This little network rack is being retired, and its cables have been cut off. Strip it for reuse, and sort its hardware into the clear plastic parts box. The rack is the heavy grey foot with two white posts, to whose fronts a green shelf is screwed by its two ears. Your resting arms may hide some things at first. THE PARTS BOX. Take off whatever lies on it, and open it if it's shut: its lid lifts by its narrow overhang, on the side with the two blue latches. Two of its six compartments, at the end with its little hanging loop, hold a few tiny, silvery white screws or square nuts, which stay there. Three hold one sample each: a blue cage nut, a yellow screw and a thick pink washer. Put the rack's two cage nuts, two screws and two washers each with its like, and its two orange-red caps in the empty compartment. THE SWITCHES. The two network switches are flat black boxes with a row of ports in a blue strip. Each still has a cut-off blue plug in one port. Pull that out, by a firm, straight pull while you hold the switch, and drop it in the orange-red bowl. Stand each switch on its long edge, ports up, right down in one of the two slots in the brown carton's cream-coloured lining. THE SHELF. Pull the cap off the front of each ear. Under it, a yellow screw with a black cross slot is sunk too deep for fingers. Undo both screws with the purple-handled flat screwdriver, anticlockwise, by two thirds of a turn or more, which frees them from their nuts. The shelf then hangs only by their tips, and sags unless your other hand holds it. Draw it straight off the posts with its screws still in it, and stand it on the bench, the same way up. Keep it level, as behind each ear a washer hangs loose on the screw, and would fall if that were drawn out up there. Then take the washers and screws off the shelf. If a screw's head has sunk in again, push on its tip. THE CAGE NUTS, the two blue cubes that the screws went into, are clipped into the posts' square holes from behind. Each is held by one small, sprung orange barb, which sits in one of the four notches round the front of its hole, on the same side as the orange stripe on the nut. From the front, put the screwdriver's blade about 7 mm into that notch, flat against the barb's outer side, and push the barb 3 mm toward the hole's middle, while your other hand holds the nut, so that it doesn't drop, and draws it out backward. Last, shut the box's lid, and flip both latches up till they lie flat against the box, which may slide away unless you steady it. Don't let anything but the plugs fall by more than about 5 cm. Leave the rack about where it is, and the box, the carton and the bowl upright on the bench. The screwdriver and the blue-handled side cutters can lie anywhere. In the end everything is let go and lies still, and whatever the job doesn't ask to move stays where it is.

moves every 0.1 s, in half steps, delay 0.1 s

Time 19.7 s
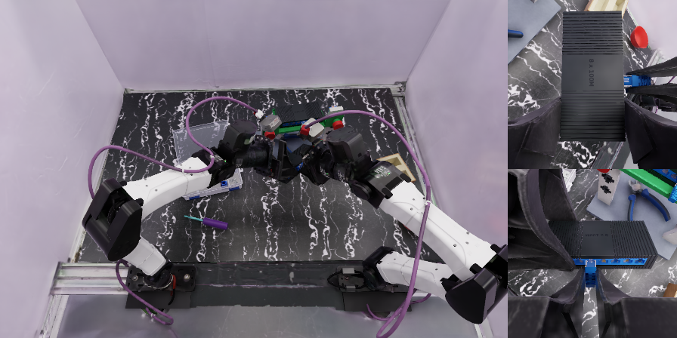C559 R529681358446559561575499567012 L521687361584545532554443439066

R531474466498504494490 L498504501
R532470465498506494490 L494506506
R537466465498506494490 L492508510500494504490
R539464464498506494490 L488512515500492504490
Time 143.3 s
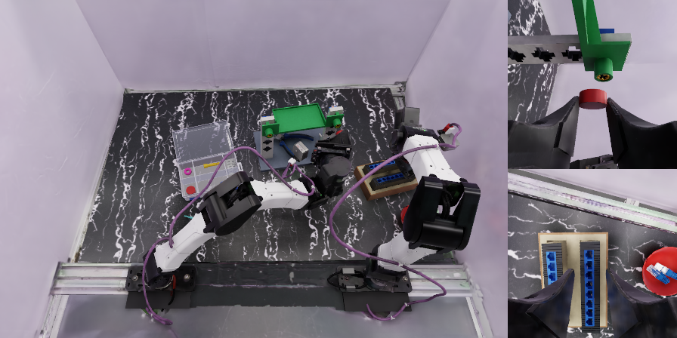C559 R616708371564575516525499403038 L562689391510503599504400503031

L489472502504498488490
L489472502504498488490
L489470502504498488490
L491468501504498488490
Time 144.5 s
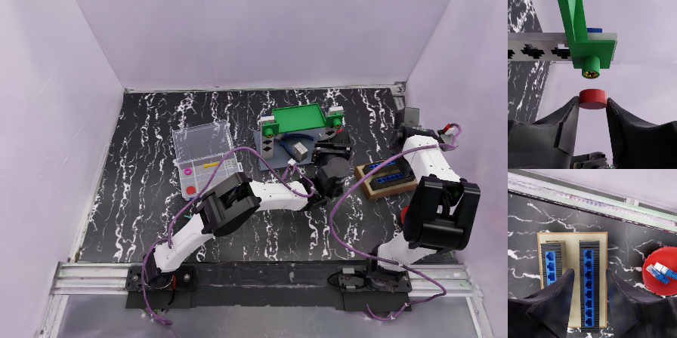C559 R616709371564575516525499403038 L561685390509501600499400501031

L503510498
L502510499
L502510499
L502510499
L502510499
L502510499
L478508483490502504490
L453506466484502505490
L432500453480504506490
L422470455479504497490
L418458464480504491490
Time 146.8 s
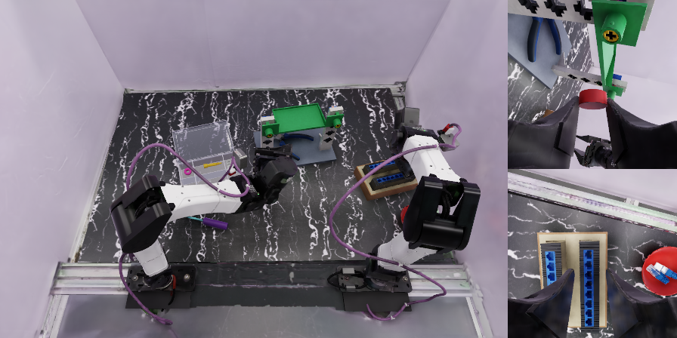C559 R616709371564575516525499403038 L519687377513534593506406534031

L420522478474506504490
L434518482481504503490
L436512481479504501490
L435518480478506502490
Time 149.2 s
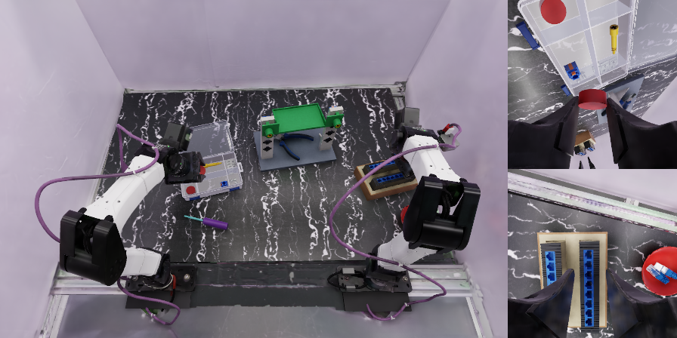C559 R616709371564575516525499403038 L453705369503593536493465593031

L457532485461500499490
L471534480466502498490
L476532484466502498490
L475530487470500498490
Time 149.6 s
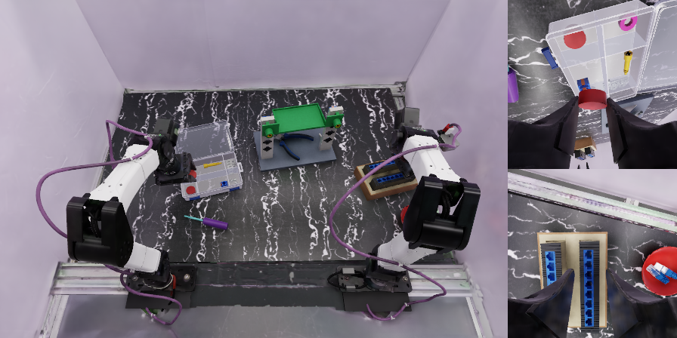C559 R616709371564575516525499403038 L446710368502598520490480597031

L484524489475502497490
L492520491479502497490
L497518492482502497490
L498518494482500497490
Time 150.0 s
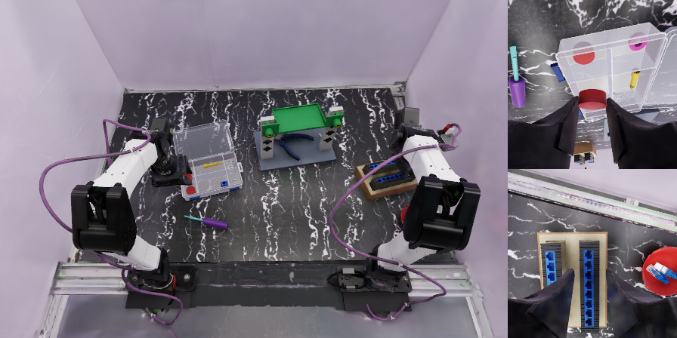C559 R616709371564575516525499403038 L442714367502599511489489599031

L497514495485500498490
L497514495485500498490
L495514496485500498490
L498510497486500497490
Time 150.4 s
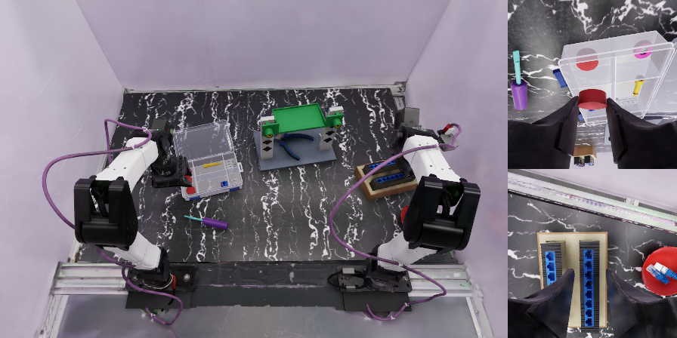C559 R616709371564575516525499403038 L442717367502600507488493599031

L500506496489500498490
L502502496492502498490
L504500495492502498490
L504500495492502498490
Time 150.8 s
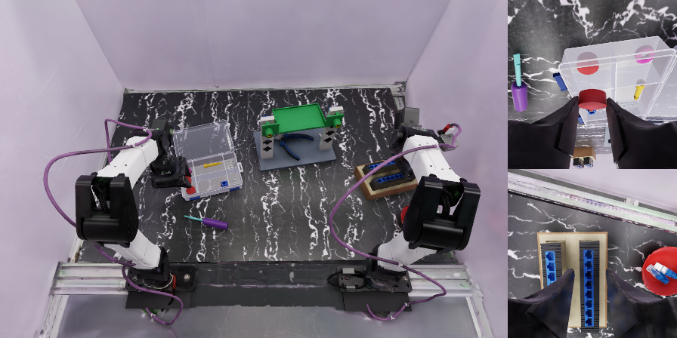C559 R616709371564575516525499403038 L441718367502600505487495599031

L504500495492502498490
L502500496492502498490
L502502496494500499490
L501502494
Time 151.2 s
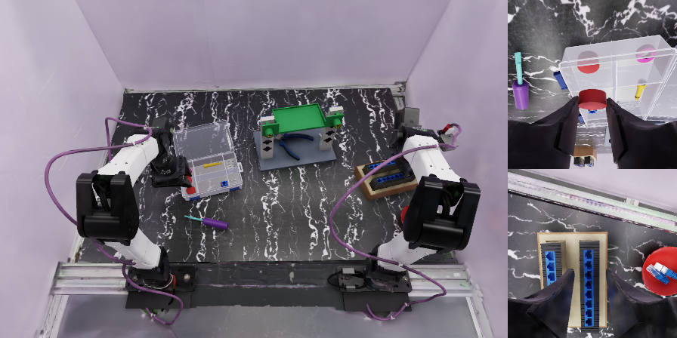C559 R616709371564575516525499403038 L441718367503600503488498599031

L500500496
hold
hold
hold
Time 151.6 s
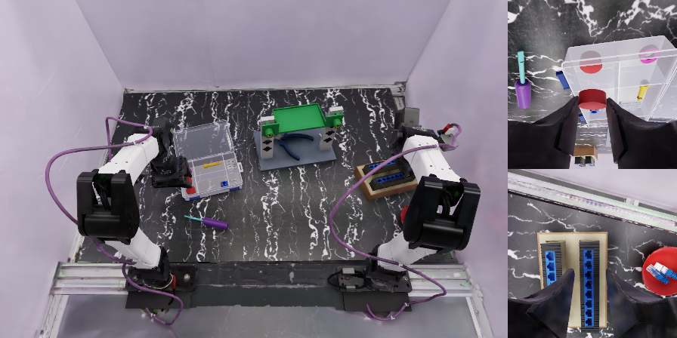C559 R616709371564575516525499403038 L442718366503600501488499599031

hold
L500516500501498497490
L500528500
L499538498
L499542498
L498540501
L500536504
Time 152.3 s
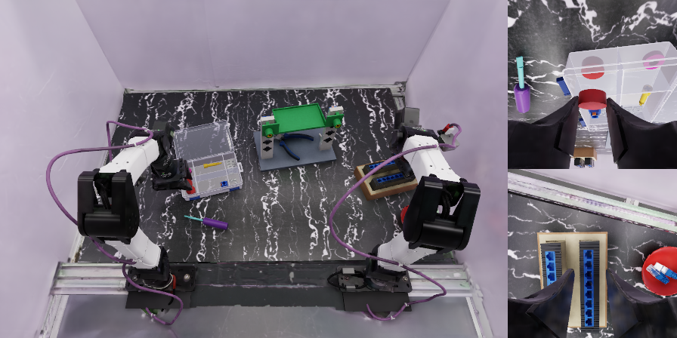C559 R616709371564575516525499403038 L441721366504600501487499599031

L500534504
L499530503
L500530500
L500532500
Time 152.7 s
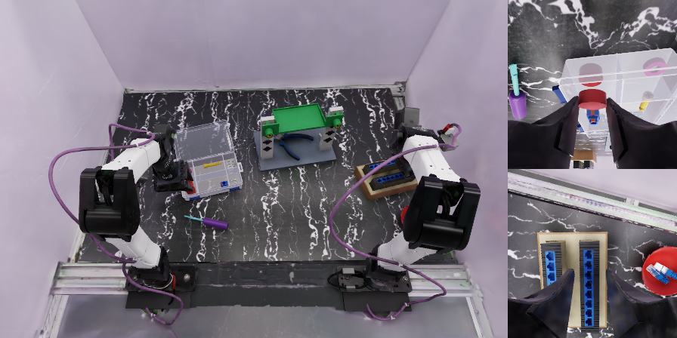C559 R616709371564575516525499403038 L441724367504600502487499599031

L499528498
L499522498499500498514
L499516498499500498506
L501514497499500498505
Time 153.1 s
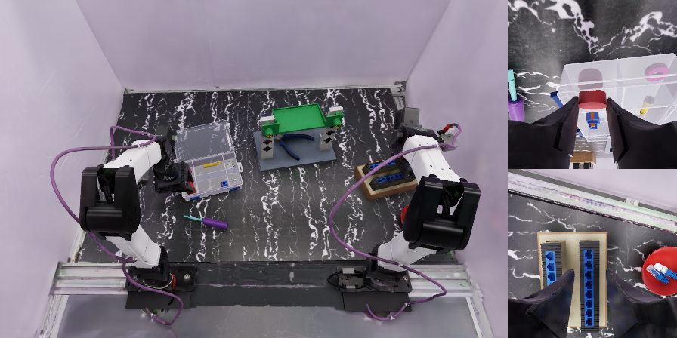C559 R616709371564575516525499403038 L441726367505600502487499599036

L501514497
L500514496
L500512496
L500508496
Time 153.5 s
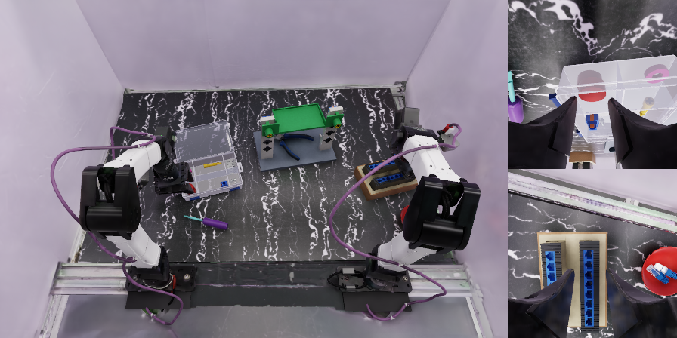C559 R616709371564575516525499403038 L441727367505600502487499599037

hold
hold
hold
hold
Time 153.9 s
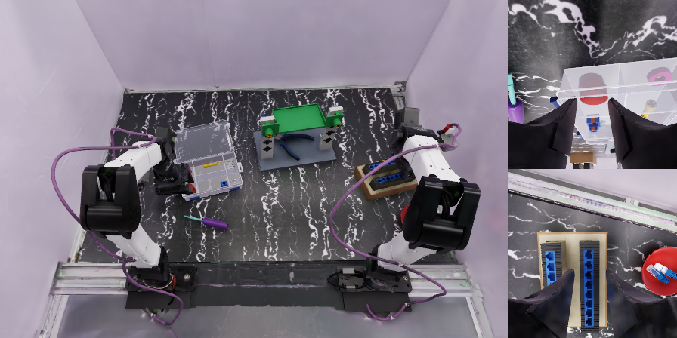C559 R616709371564575516525499403038 L441728366505600501487499599037

hold
L512492474500510507500
L523484447500520514500
L529478437502526518500
L534466426504532521505
L530462420503532524505
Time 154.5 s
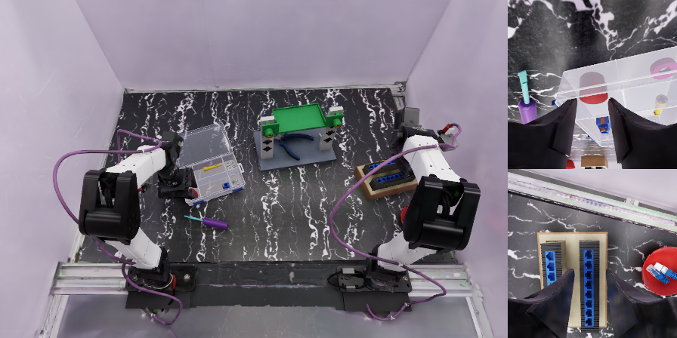C559 R616709371564575516525499403038 L445727361502600501495499600037

L523468424502528525500
L520472423499526524500
L511478431498520523500
L505482437498516523500
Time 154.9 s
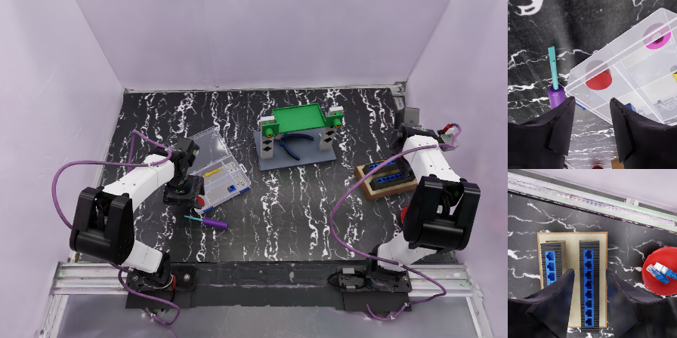C559 R616709371564575516525499403038 L451723351494600504514496599041

L501482450500510519500
L495484465501504516500
L495484473502502515505
L494486475503502512505
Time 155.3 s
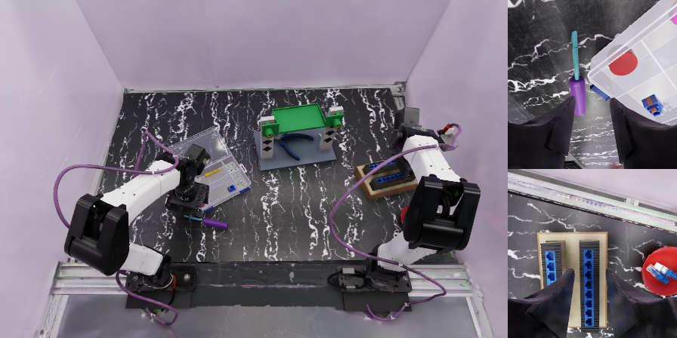C559 R616709371564575516525499403038 L454721344489599504522499598042

L497486476503504512500
L498484478505504511500
L495486482505502511500
L495488482505502511500
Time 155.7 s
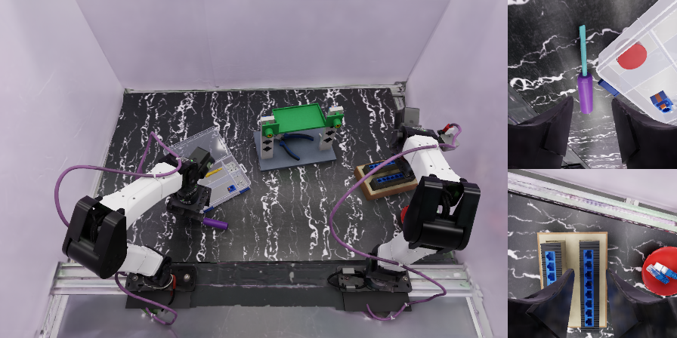C559 R616709371564575516525499403038 L455721342486599504526500597045

L495486482504502510500
L493488485504500510500
L491488489503500508500
L491490494504498507500
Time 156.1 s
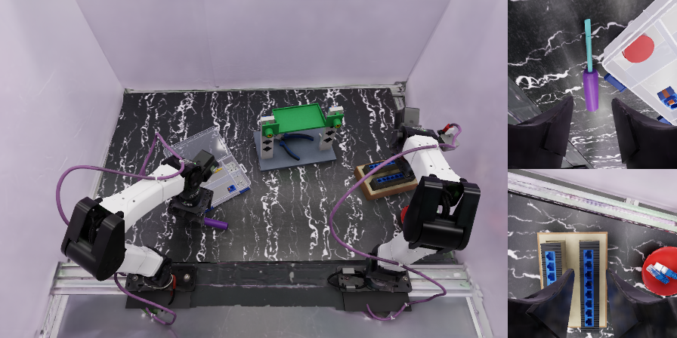C559 R616709371564575516525499403038 L455720340484599504528500596045

L491490496504498507500
L491490496504498507500
L491490496504498507500
L493490497505498504500
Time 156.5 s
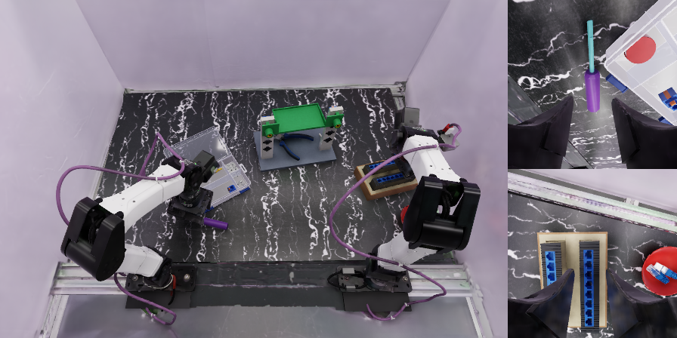C559 R616709371564575516525499403038 L455720339483598504528501596045

L494492499
L498496501
hold
hold
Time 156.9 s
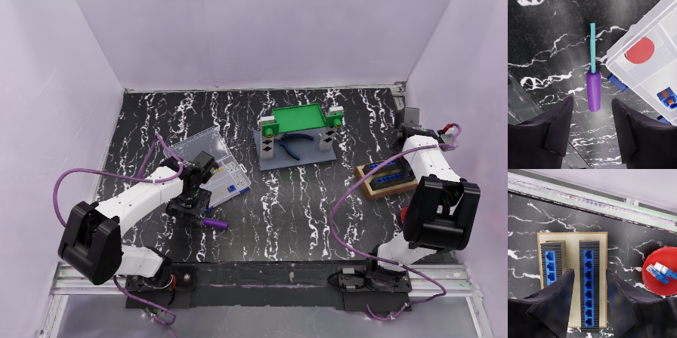C559 R616709371564575516525499403038 L454719339481598506527499596045

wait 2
L506518501500498500500
L507534500
L507550500
L507554503
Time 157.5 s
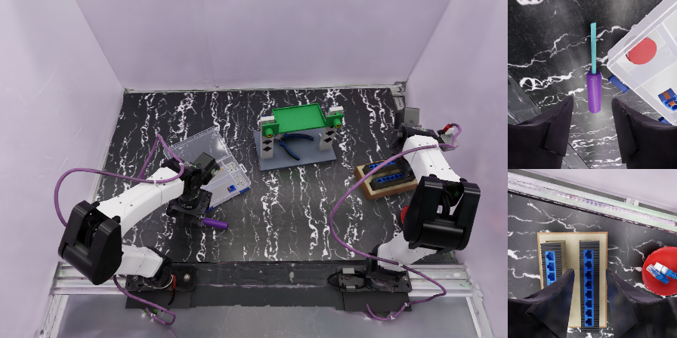C559 R616709371564575516525499403038 L454720338481598506527500596045

L508548509
L510534512
L509530511
L506526510
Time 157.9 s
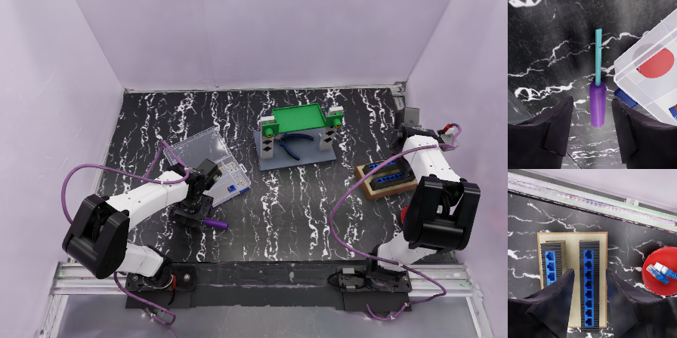C559 R616709371564575516525499403038 L454727338480598505526501596045

L505528508
L505528508
L504522510
L504522510
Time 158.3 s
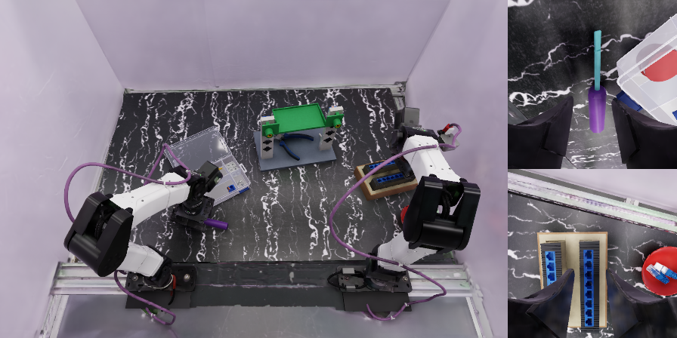C559 R616709371564575516525499403038 L455729338480598505526500596045

L503522508
L503520508
L503516508
L503512508
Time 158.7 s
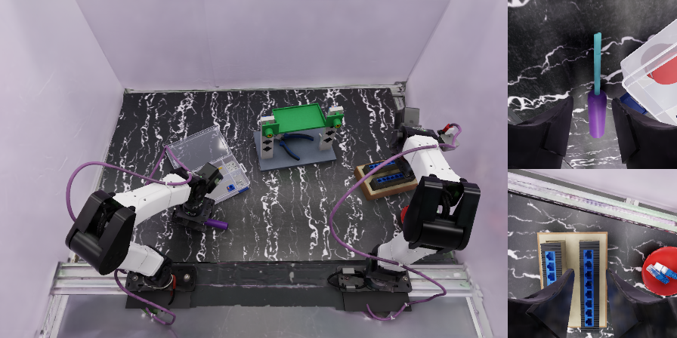C559 R616709371564575516525499403038 L455731338481598505526500596045

L503510508
L502510506
L502508506
L502508506
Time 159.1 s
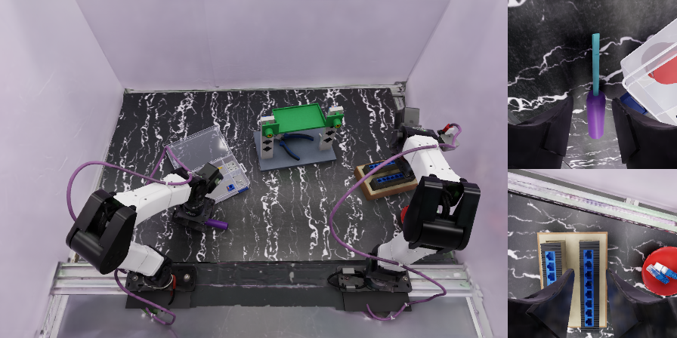C559 R616709371564575516525499403038 L455732338481598506526500596045

L500504504
hold
hold
L500500500498500501464
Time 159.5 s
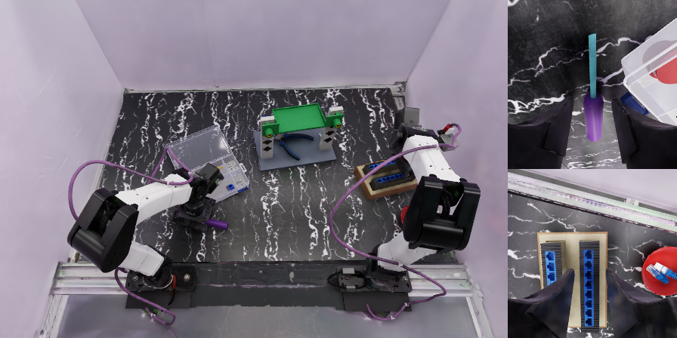C559 R616709371564575516525499403038 L455733339481598506526499596045

L499500498498500501464
L499500498498500501474
L499498498498500501489
L499498498498500501489
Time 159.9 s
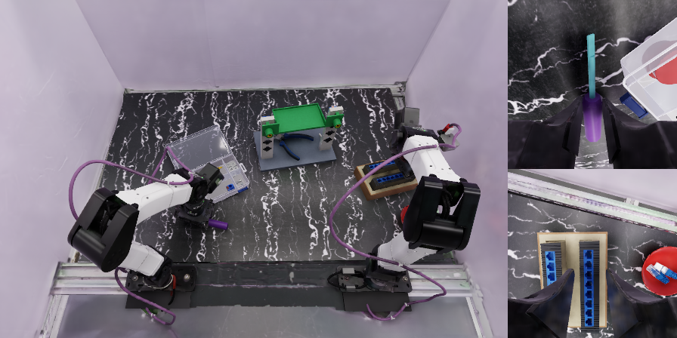C559 R616709371564575516525499403038 L455733339481598506526499596022

L499498498498500501489
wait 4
R479476501509492511500 L499454498
R457452503517484523500 L499412498
R437430502526478533500 L503372501
R425418500527474540500 L504350502
R416432501526472541500 L511364502507504496490
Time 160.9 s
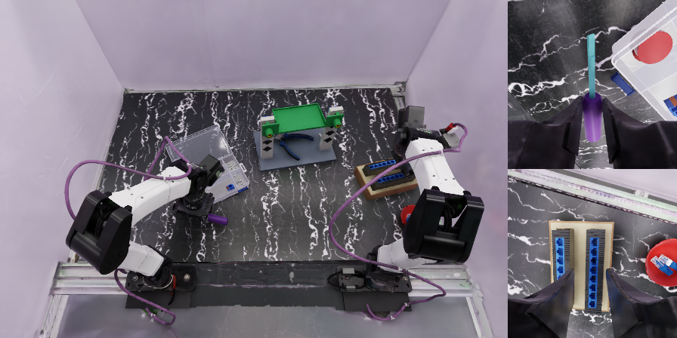C559 R611702371557578526529510405038 L456722341481598506526499596022

R411450497521472541500 L517388501508508495490
R421472495514476534500 L518424498507510496490
R414486491514474534500 L535442511515516490490
R405494489518474536500 L548448527525520487490
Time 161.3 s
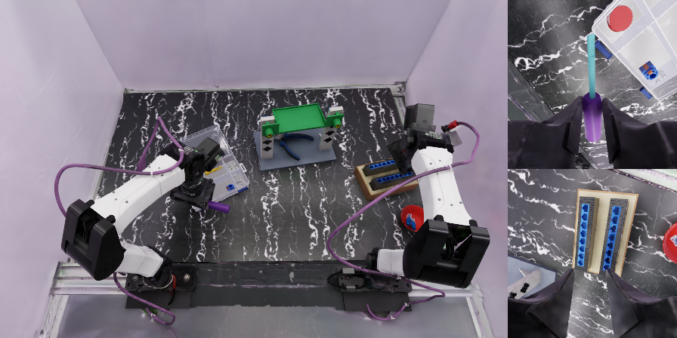C559 R601693371540581542537528411038 L459706343483598510529495596022

R421502488515480531500 L547458529525518487490
R416498491519480533500 L558454544531522482490
R411494497522480535500 L567452554537526476490
R425498500519484530500 L563458550534524479490
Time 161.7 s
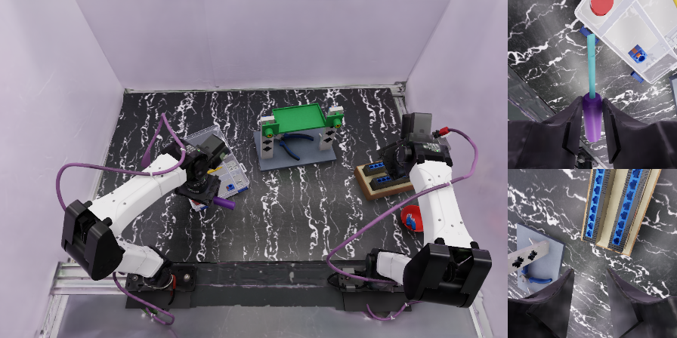C559 R589693367524582551542539418038 L464702345487598518535488593022

R417492500523482533500 L571452557537526476490
R413486505525482536500 L578446564542528476490
R425492505522484531500 L571448557537524476490
R417488503524482534500 L577446562541526474490
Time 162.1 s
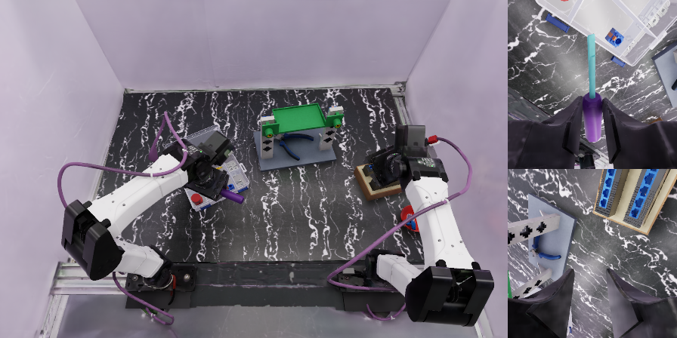C559 R578693364509580559543551425038 L472699350496595530543475587022

R413484505525482536500 L581444565543528475490
R425486505522484531500 L574448557540526477490
R418482505524482534500 L578444560540526477490
R413478505526482538500 L582442562541526474490
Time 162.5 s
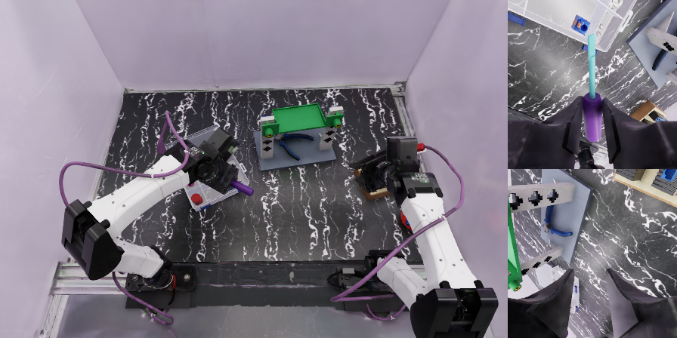C559 R568693362494575566541562434038 L479696356506591541549461578022

R423484506523484533500 L570446555535522478490
R417478503525482536500 L567446550535522478490
R413472505526482538500 L561446544532520480490
R425476505523484533500 L554450537529518482490
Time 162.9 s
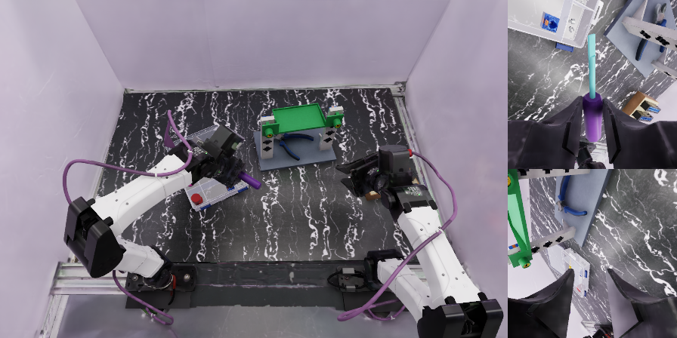C559 R557693360479566572538573443038 L485693361514586550552451570022

R418472502525482536500 L548454531524516482490
R415468504527482540500 L545456526523514483490
R425472505524484534500 L540458522520512483490
R418466502526482538500 L536460520516510485490
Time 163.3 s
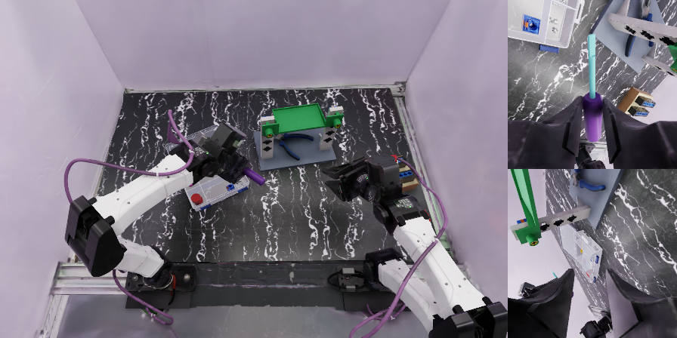C559 R546694358464556574532582453038 L488692364518582554554446565022

R415458504530484540500 L533464515515510486490
R426462502527486535500 L530466514513510487490
R425458500528486537500 L530464514515510486490
R425448505532488539500 L530464514515508486490
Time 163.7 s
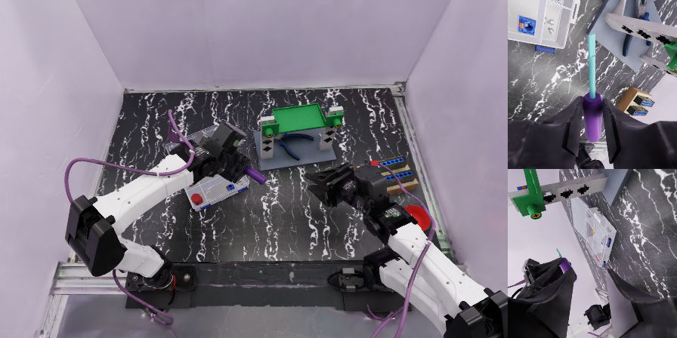C559 R534694355449545574524589462038 L489691365519582554554445564022

R418452502533486541500 L529466512513508487490
R416454499531484542500 L521470508510506489490
R426450502530488540505 L513476506507504493490
R434442504532490539505 L508480505506502494490
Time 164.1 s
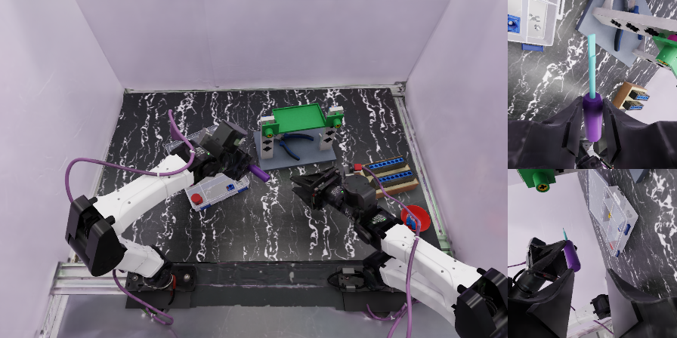C559 R522693353437531572515595472039 L492689366524579557554441560022

R452438507529494534500 L501486502
R463436505528496532500 L499492498
R470440505525496532500 L496494498
R469452500522494527500 L496496498
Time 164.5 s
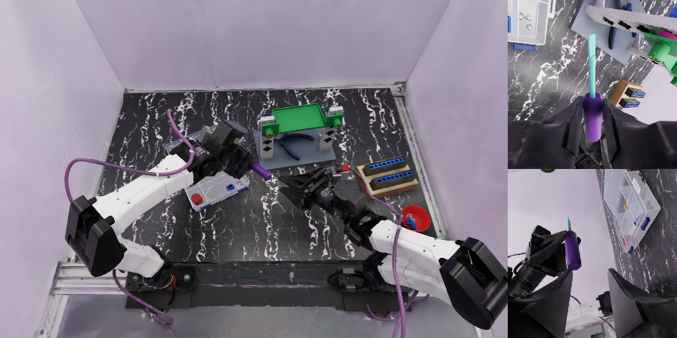C559 R515691353432518571506598480043 L493688366526577558553438558022

R474462500517494523500
R477460498516496521500
R479460497516496521500 L497504499
R482468495513496518500 L497504499
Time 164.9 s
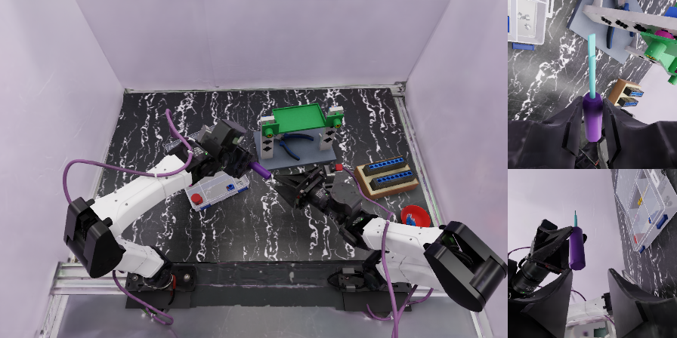C559 R511690353429510570500599485043 L493687366527577559553438557022

R485474495512496516500 L497504499
R486474497512496516500 L497504499
R489474498511496514500 L497504499
R494476499507498512500 L497504499
